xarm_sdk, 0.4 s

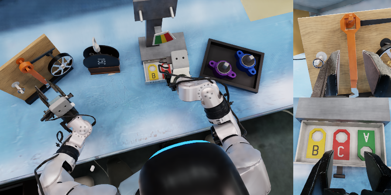R 337 -113 64, 66 -2 -75, -5 -100 -3, 40. L 350 297 141, 82 48 31, 53 -84 -10, 28. Camera 80 40 720, 27 -6 -96, -23 -97 0
right.set_servo_cartesian([336.8, -112.9, 63.6, -178.0, -41.0, -4.4])
right.set_gripper_position(418)
left.set_servo_cartesian([350.0, 297.2, 140.8, -17.8, -71.1, -131.2])
left.set_gripper_position(294)

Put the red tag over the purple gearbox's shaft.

right.set_servo_cartesian([341.0, -101.9, 56.3, -179.2, -39.8, -4.8])
right.set_gripper_position(429)
left.set_servo_cartesian([350.0, 297.1, 140.8, -17.6, -71.2, -131.4])
left.set_gripper_position(296)
